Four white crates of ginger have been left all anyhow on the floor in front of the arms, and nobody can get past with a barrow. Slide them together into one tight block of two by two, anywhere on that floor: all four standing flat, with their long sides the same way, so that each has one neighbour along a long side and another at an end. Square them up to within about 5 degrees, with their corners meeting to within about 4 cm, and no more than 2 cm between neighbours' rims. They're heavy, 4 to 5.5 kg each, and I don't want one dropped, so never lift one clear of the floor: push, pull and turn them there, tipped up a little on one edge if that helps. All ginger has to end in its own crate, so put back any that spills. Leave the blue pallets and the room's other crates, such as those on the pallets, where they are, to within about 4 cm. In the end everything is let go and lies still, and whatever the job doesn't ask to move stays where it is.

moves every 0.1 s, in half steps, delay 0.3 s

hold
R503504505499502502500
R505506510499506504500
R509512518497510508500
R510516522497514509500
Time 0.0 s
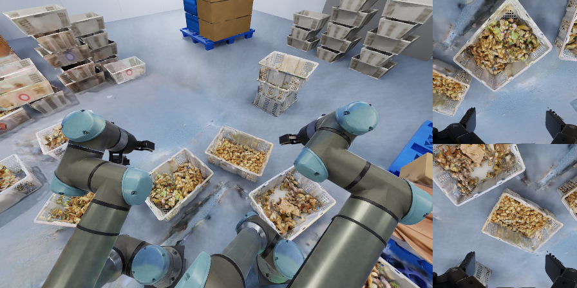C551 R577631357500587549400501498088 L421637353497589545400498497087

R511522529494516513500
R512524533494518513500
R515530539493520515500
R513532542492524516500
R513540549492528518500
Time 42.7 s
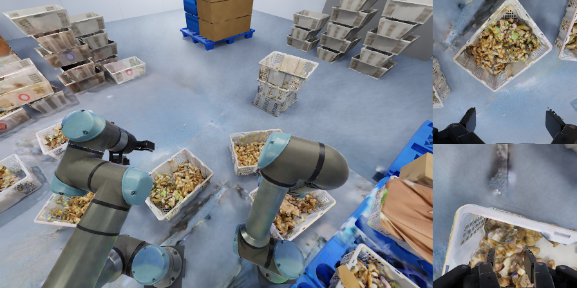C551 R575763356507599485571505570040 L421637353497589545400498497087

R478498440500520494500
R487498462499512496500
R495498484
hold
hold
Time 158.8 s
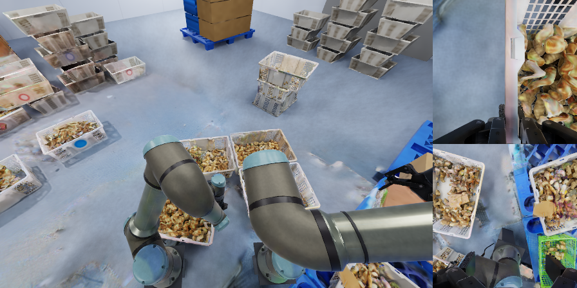C551 R632627293481598493537500407088 L498771330495598480402499517015

L520496504
L520496504
L520496502
L520496504499498497490
L520494504
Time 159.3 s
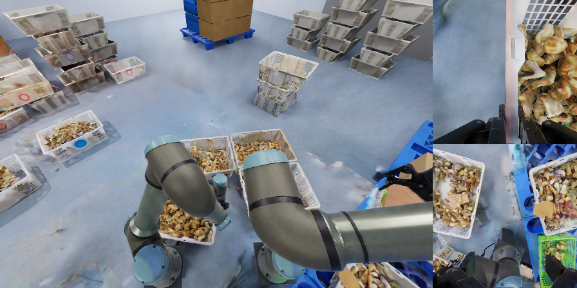C551 R632627293481598493537500407088 L501771330495598480401499517015

L520494504
L518496504
L520496504
L517496506501498498490
L519496506
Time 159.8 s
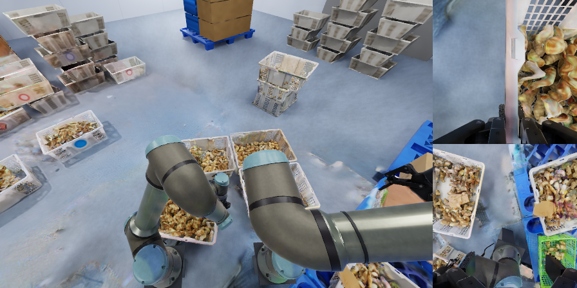C551 R632627293481598493537500407088 L503770331496598479401499516015

L519496506
L519496506
L520494504
L519496506501498496490
L519496506
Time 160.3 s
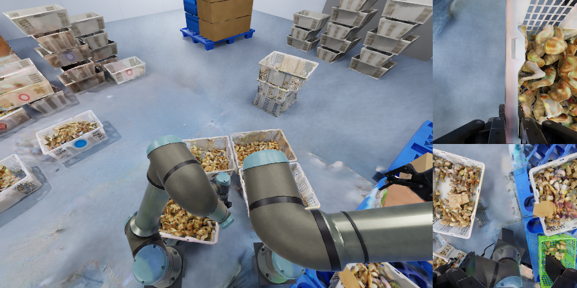C551 R632627293481598493537500407088 L505770331495598479401499515015

L519496506
L519494506
L519494506501498498490
L519496506
L519496506
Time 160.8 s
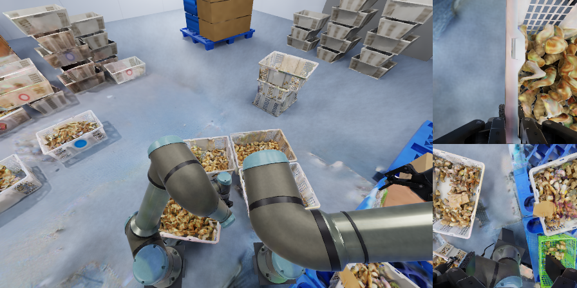C551 R632627293481598493537500407088 L507770332496598479401499514015

L517496506
L518494508501498498490
L518496508
L518496508
L516496508
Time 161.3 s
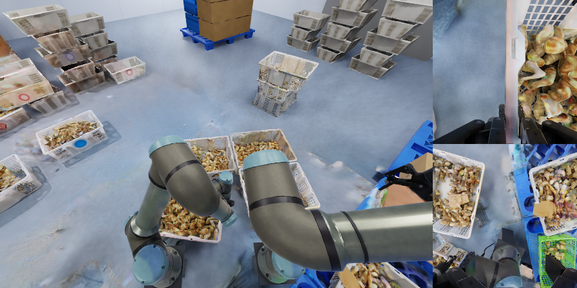C551 R632627293481598493537500407088 L509770333496598479401499513015

L516494508501498496490
L518494508
L518494508
L518496510501498498490
L516496509
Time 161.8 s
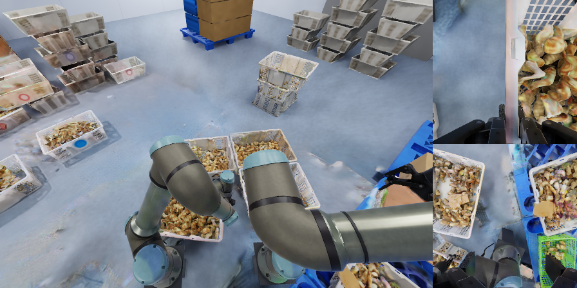C551 R632627293481598493537500407088 L510770334496598479401499512015

L516496509501496498490
L516494509
L516494509
L516494509
L516496509501498498490
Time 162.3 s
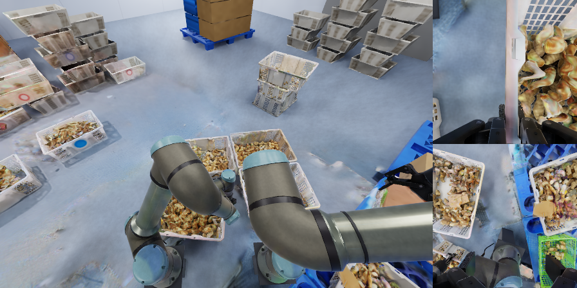C551 R632627293481598493537500407088 L512770336496598479400498510015

L516496509
L516496509
L513494506
L513494506501498496490
L514494509
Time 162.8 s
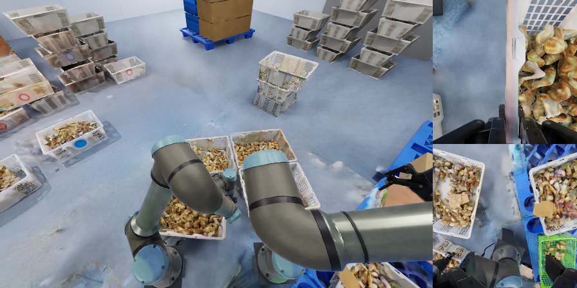C551 R632627293481598493537500407088 L514770337496598479400498509015

L514494509
L514494509
L513496506501498498490
L515496507
L513496506
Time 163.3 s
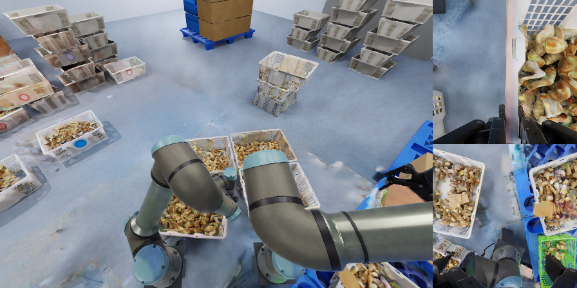C551 R632627293481598493537500407088 L514770338497598480400499508015

L513494506
L513494506
L513494506501498498490
L511496506
L512496508
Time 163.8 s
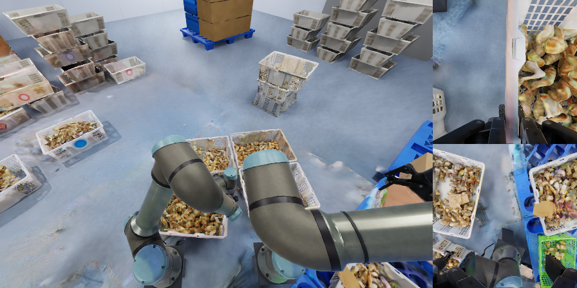C551 R632627293481598493537500407088 L515770339497598479400498507015

L512496508
L512494508
L511494506
L511494506
L509494503
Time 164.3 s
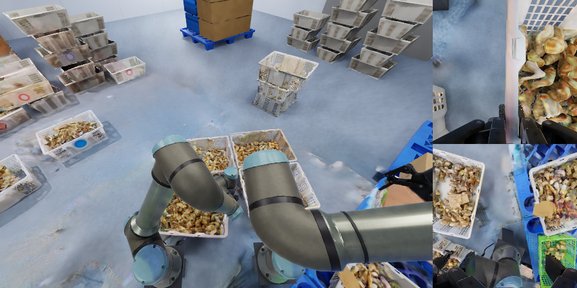C551 R632627293481598493537500407088 L516770340497598479400498506015

L509494503
L509496503
L509496503
L509494503
L509494503
L509494503
L510494501
L513494500501504496490
L513494498501506496490
L514494496501506496490
L515494494
L516494495
L518494496
L518494496501502496490
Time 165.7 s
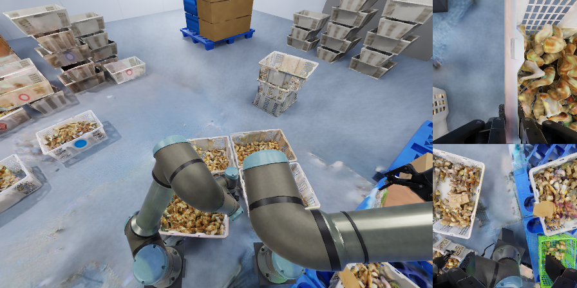C551 R632627293481598493537500407088 L517770339497598479400499509015

L519494494
L519494494
L521494494501502498490
L520494496
L520494496
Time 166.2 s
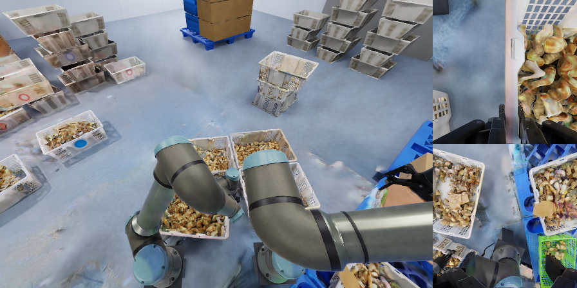C551 R632627293481598493537500407088 L518770338497598480400499510015

L520494498501502498490
L521494499
L521494499
L521494501
L520494502
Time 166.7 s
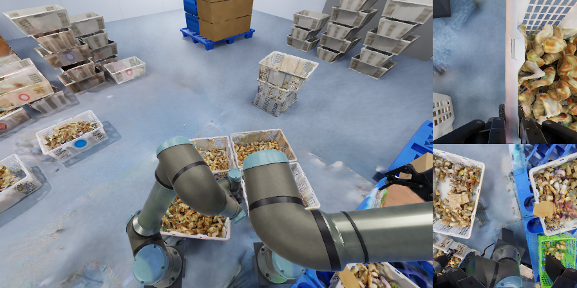C551 R632627293481598493537500407088 L521770336496598479401498511015

L522494505
L520494504
L519494506499498496490
L518494508
L518496510
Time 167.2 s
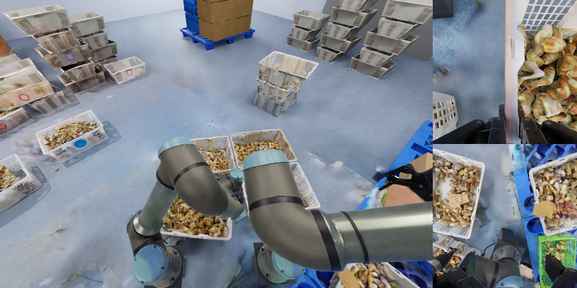C551 R632627293481598493537500407088 L523770336496598480401498511015

L518494510501498498490
L516494509
L516494509501496498490
L515496511
L515494511
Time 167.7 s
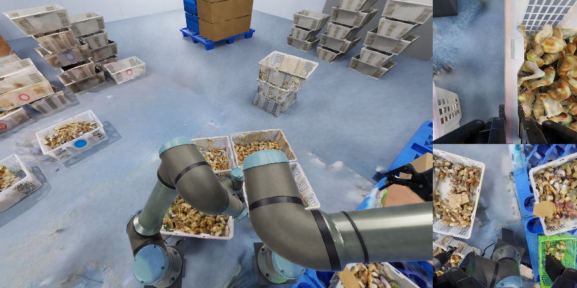C551 R632627293481598493537500407088 L525770338497598479401499510015

L515494511501498496490
L515494511
L515494513501496496490
L515494513
L515494511
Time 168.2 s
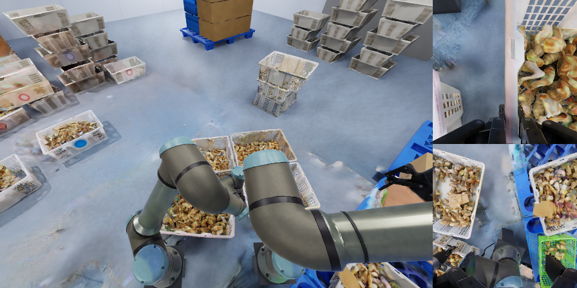C551 R632627293481598493537500407088 L526770340497598479400499508015

L515494511501498498490
L515494513
L513494513501496498490
L513496513
L513494513
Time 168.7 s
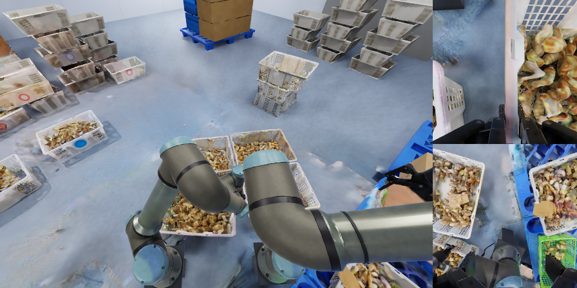C551 R632627293481598493537500407088 L527770342498598479400499506015

L513494513501498498490
L511494512
L512494508
L510494508501498496490
L510494508
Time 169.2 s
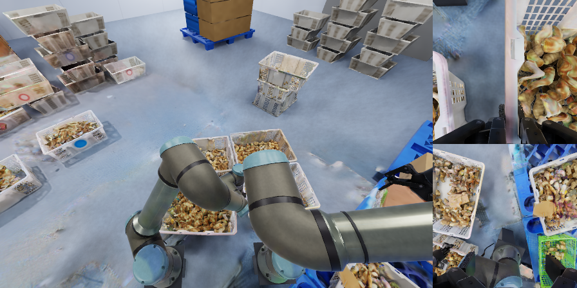C551 R632627293481598493537500407088 L528770344498598479400499504015

L511494510501496496490
L512496508
L511496510
L510494508
L510494508
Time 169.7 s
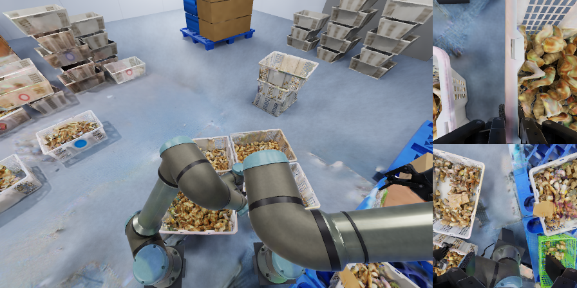C551 R632627293481598493537500407088 L528770345498598479400499503015

L510494508501498498490
L510494509
L510494509
L510494508
L510494508
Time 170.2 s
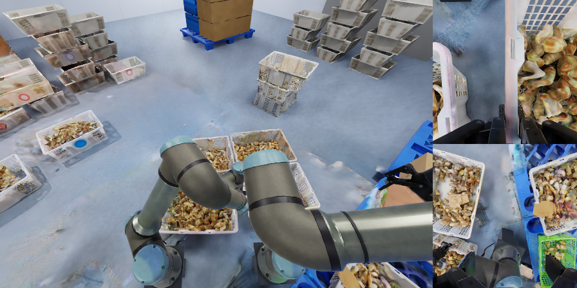C551 R632627293481598493537500407088 L529770346499598479400499502015

L510494508501498498490
L510494508
L510494508
L511494506
L511494506
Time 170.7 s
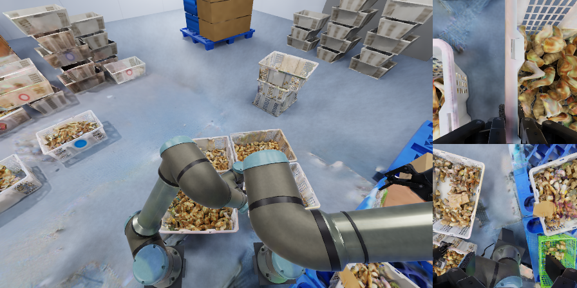C551 R632627293481598493537500407088 L529770347499598479400499501015

L509494505
L509494503
L509494503
L509494503
L509494503
L509494503
L509496505
L509496505
L510498508
L510496509
L511498512
L509498511501498498490
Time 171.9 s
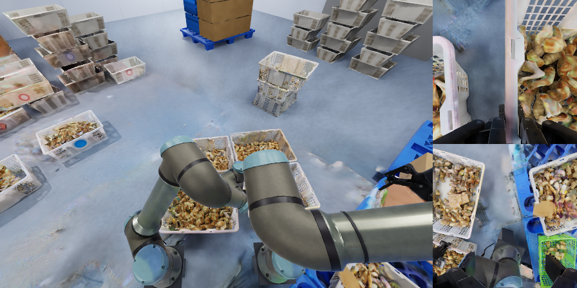C551 R632627293481598493537500407088 L529770348499598479400499500015

L509498511
L510498509
L510498509501498498490
L509496511
L509496511501496498490
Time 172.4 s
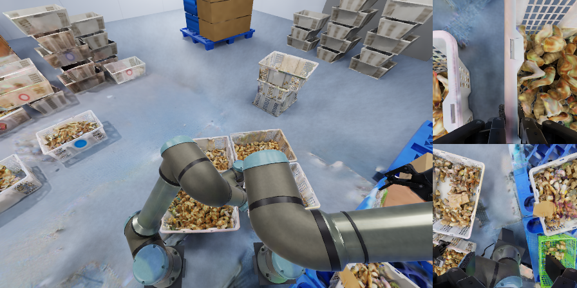C551 R632627293481598493537500407088 L530770350499598479400499499015

L509496511
L509496511
L509496511501498498490
L509498511
L511500512501496498490
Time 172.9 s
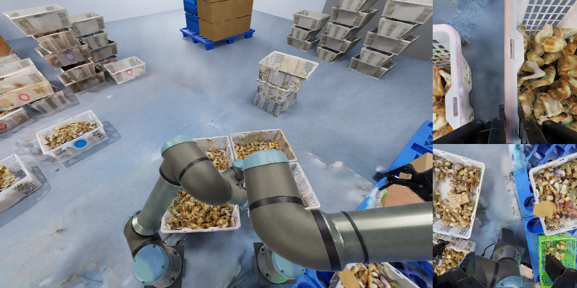C551 R632627293481598493537500407088 L531770352500598479400499498015

L511500512
L511500512
L510500509501498498490
L511500512
L511500510501496498490
